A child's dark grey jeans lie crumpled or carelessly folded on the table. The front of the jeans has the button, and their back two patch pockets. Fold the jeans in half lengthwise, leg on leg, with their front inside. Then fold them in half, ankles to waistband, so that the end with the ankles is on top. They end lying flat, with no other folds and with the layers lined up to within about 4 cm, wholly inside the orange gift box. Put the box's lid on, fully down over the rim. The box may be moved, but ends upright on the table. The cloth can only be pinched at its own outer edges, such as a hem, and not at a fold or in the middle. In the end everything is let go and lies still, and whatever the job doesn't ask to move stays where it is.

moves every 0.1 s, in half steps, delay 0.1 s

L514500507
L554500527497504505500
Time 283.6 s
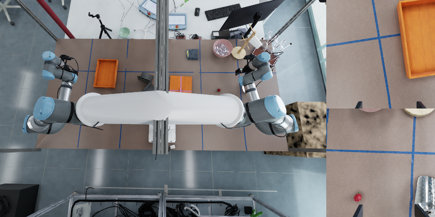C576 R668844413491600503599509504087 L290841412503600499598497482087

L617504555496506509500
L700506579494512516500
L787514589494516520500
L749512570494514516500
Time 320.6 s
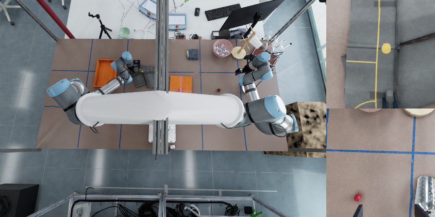C576 R668844413491600503600509504087 L415894445500600500505500400012

L498502499500500500488
hold
hold
hold
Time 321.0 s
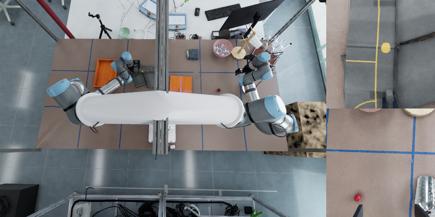C576 R668844413491600503600509504087 L415895445500600500505500400012

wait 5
L500456500500488500490
L499412502500474500490
L501370503500464500490
L499340509500454500490
L497328508500450500490
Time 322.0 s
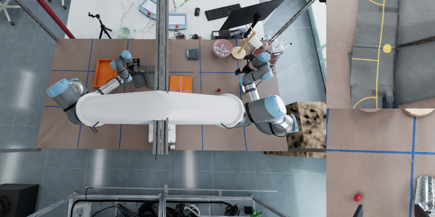C576 R668844413491600503600509504087 L415887444500600500513500401012

L494322508499448502490
L480320508498448503490
L467320507498446506490
L469364506499460504490
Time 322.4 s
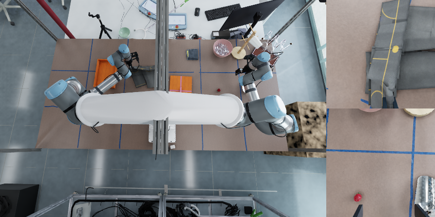C576 R668844413491600503600509504087 L413864445499600499536499407012

L452370507498458506490
L438372507497458508490
L418368508493454510490
L401362508492450512490
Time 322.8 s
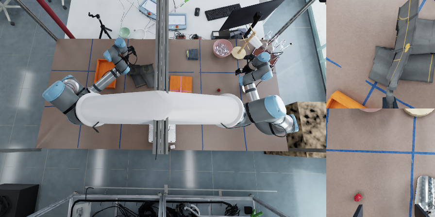C576 R668844413491600503600509504087 L407848446496600497552500415012

L389362508489448512490
L382364508489448512490
L375368507489448512490
L370370507487450513490
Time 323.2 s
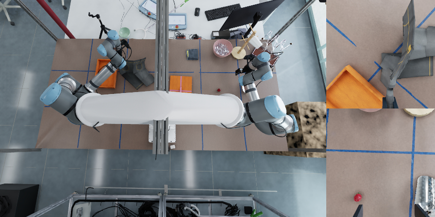C576 R668844413491600503600509504087 L393832446492599492569500428012

L400400505489462509490
L400402505489462509490
L396402508487460508490
L385392507487458508490
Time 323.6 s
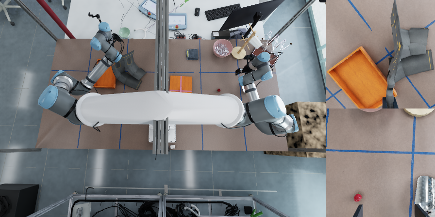C576 R668844413491600503600509504087 L381821447489598486580500440012

L376384509484454509490
L372378508484454509490
L370374507483454508490
L370372507483456508490
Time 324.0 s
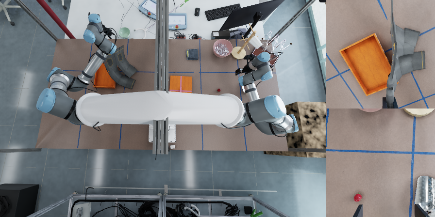C576 R668844413491600503600509504087 L367809448489597477589500455012

L403400505488466504490
L403398505488468504490
L403394505486470503490
L393384505485468504490
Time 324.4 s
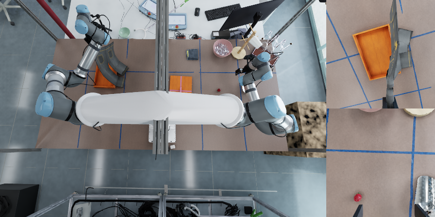C576 R668844413491600503600509504087 L353796448490595470595500470012

L387372506483470503490
L383364506483470503490
L386358505483476503490
L414388503487482501490
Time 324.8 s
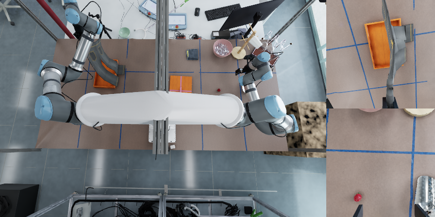C576 R668844413491600503600509504087 L338780449493592461599500484012

L416386504487486501490
L416382504487486501490
L407370505487488501490
L400358505486486500490
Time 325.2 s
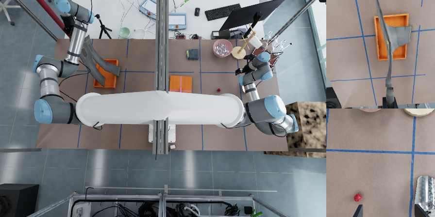C576 R668844413491600503600509504087 L329768449495590456599500489012

L396352505486486500490
L421384503488490499490
L420384501488490499490
L418380500487490501490
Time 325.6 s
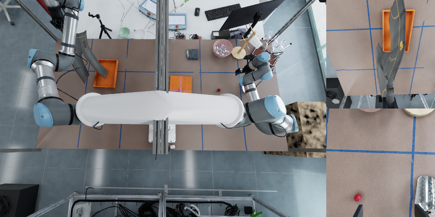C576 R668844413491600503600509504087 L317753450497587451600500494012

L434404502490492501490
L453428502494494501490
L473456501
L486474500
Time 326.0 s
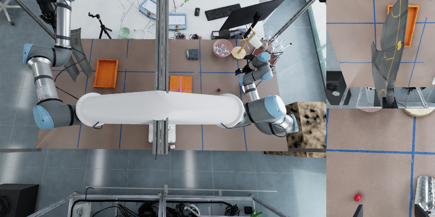C576 R668844413491600503600509504087 L309742450499585447600500498012

L493486500
L497490501
L500492500
L500496500
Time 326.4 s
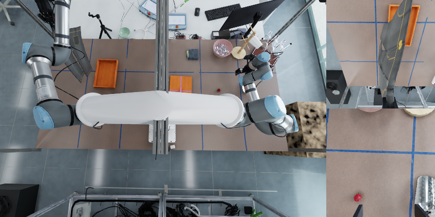C576 R668844413491600503600509504087 L308740450499585447600500499012

hold
hold
hold
hold
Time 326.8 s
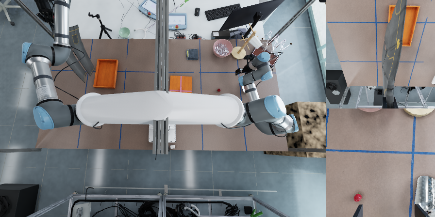C576 R668844413491600503600509504087 L308739450499585447600500499012

hold
hold
hold
hold
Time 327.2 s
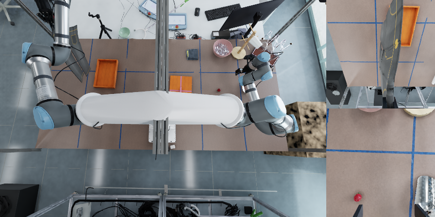C576 R668844413491600503600509504087 L308739450499585447600500498012

hold
hold
hold
hold
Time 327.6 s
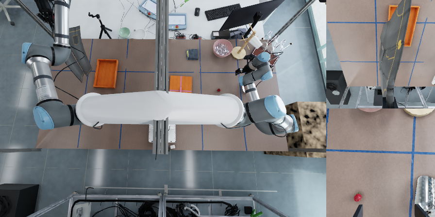C576 R668844413491600503600509504087 L308739450499585447600500499012

hold
hold
hold
hold
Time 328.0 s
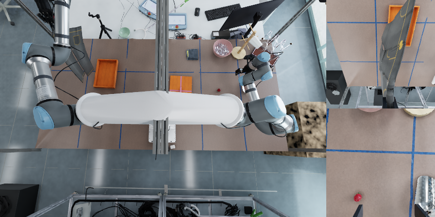C576 R668844413491600503600509504087 L308739450499585447600500499012

hold
hold
hold
hold
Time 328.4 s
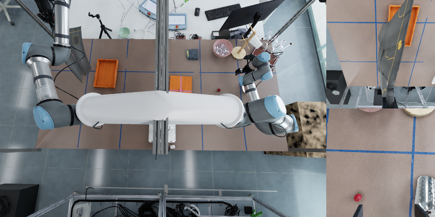C576 R668844413491600503600509504087 L308739450499585447600500499012

hold
hold
hold
hold
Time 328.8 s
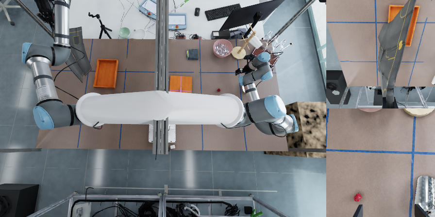C576 R668844413491600503600509504087 L308739450499585447600500499012

hold
hold
hold
hold
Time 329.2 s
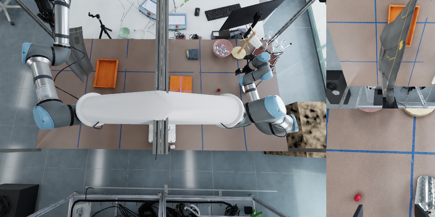C576 R668844413491600503600509504087 L308739450499585447600500499012

hold
hold
hold
hold
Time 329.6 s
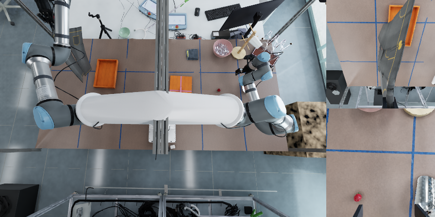C576 R668844413491600503600509504087 L308739450499585447600500499012

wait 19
L505508503
L521532512503500502490
L546570521506502506490
L576618530509502508490
L607664531512502511490
L639700523515502510490
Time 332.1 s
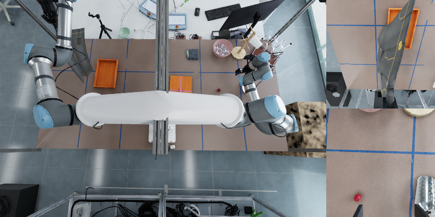C576 R668844413491600503600509504087 L313746453497586449600502498012

L615664515513502506490
L635678496514500504490
L654690475513500502490
L678706450514500500490
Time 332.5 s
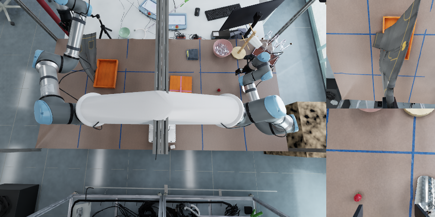C576 R668844413491600503600509504087 L328767455494589454600506498012

L645664453511500498490
L653662429511500495490
L655652409509500494490
L660648391508500491490
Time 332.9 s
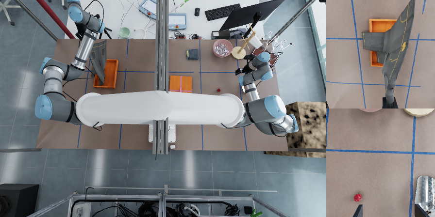C576 R668844413491600503600509504087 L349790449494591460600505498012

L652634381507500490490
L632610386504500491490
L600580405503500492490
L565550435
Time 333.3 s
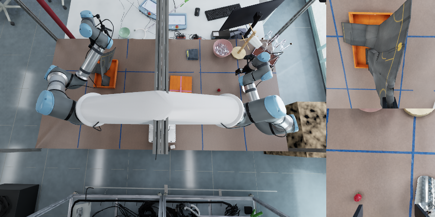C576 R668844413491600503600509504087 L367806435498593463600502498012

L537530460
L520516477
L508510488
L504506493
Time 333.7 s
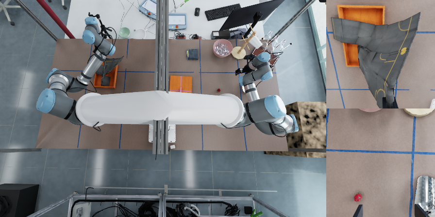C576 R668844413491600503600509504087 L371809431499593463600500498012

L502506497
L501504498
hold
hold
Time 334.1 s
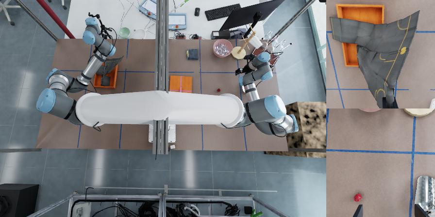C576 R668844413491600503600509504087 L372809430499593463600500498012

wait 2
L505506503
L523524508499504504490
L552554516499508512490
L590590524502516518490
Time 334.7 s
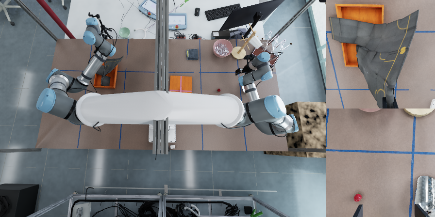C576 R668844413491600503600509504087 L372811431498593463600501498012

L634626530505522525490
L683664529511528527490
L654634521510522521490
L692658511515524520490
